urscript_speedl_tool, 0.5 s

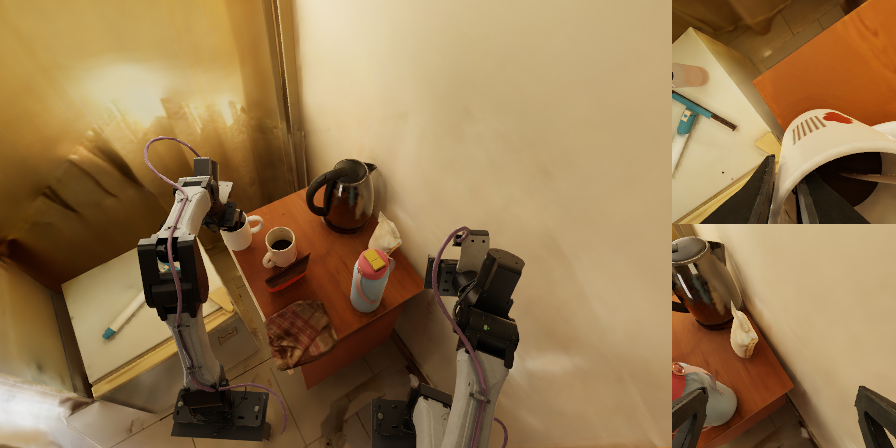R 258 691 356, 1 57 82, 100 2 -3, 90. L -305 892 574, -4 96 27, 100 5 -3, 11. Camera 1000, 2 84 54, 100 -2 0

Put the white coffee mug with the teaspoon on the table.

speedl(in_tool([0.000, 0.000, 0.000, 0.00, 0.00, 0.00]), a=5) # right
rq_move(0) # right
speedl(in_tool([0.016, 0.051, 0.063, 0.01, -0.01, -0.05]), a=5) # left
rq_move(255) # left
